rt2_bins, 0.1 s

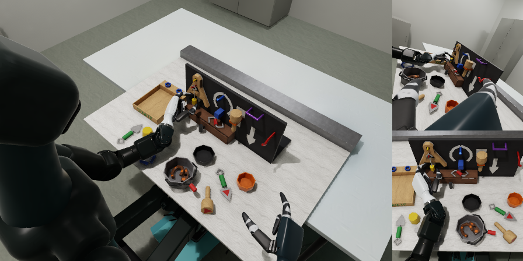R 382 -349 257, 48 88 -6, 83 -43 36, 95, tips -2 28 199, 4 137 199, -12 80 139, -35 88 135, -57 99 133. L 640 152 121, 89 -46 2, 45 87 20, 45, tips -17 74 181, -7 170 173, 5 111 123, 28 117 119, 51 127 115. Camera 28 -422 942, 47 43 -77, 67 -74 0

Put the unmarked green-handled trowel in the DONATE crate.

0 128 128 128 128 128 128 0 128 128 128 128 128 128 128 128 128 128 128 128 128 128 128 120 130 132 130 128 126 118 128 128 128 128 128 128 128 128 128 128 128 128 128 128 128
